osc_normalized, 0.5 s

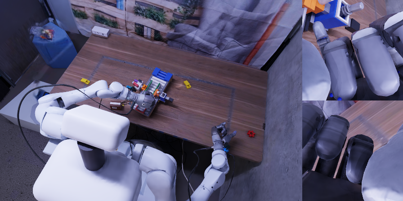R 450 -514 91, 82 -56 10, -56 -78 26, 68, tips -59 -125 242, -55 -206 242, -19 -136 143, 4 -133 146, 21 -137 140. L 483 -4 107, 93 -14 -35, -16 -99 -4, 24, tips -80 149 215, -79 181 216, -35 142 113, -14 142 110, 7 145 107. Camera -170 -242 1221, 48 18 -86, 34 -94 0

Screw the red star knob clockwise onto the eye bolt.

[0.000, -0.339, -0.140, 0.309, 0.083, -0.164, -0.47, 0.000, 0.000, 0.000, 0.000, 0.000, 0.000, 0.000, 0.000, 0.000, 0.000, 0.000, 0.000, 0.000, 0.000, 0.000, 0.000, 0.000, 0.000, 0.000, 0.000, 0.000, 0.44, 0.000, 0.000, 0.000, 0.000, 0.000, 0.000, 0.000, 0.000, 0.000, 0.000, 0.000, 0.000, 0.000, 0.000, 0.000]
